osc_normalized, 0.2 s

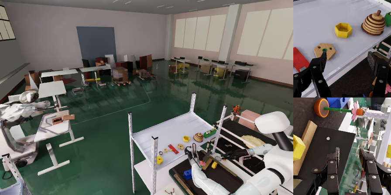R 435 -99 232, 56 71 -43, 21 39 90, 34. L 558 269 427, 76 -59 -29, -61 -79 1, 69. Camera -117 1122 1421, 79 -45 -42, -49 -87 0

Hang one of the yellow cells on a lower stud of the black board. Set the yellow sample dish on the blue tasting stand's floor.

[0.009, -0.013, -0.305, -0.359, -0.265, 0.058, 0.47, 0.166, 0.194, -0.129, 0.024, 0.037, 0.173, -0.22]
